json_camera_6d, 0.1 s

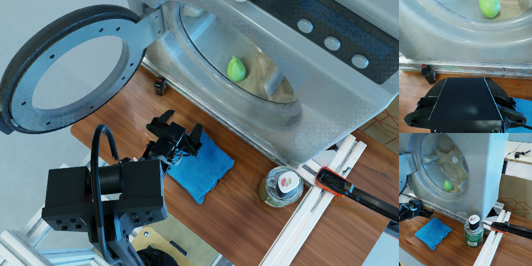R -33 -17 735, 32 -57 76, 87 49 0, 46. Camera 770, 0 -27 -96
{"arm": {"position": [-0.033, -0.017, 0.735], "rotation": [0.371, -0.658, -0.655, 0.872, 0.489, 0.003], "gripper": 0.046}}

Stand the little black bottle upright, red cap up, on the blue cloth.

{"arm": {"position": [-0.055, -0.030, 0.749], "rotation": [0.298, -0.644, -0.704, 0.886, 0.461, -0.046], "gripper": 0.045}}
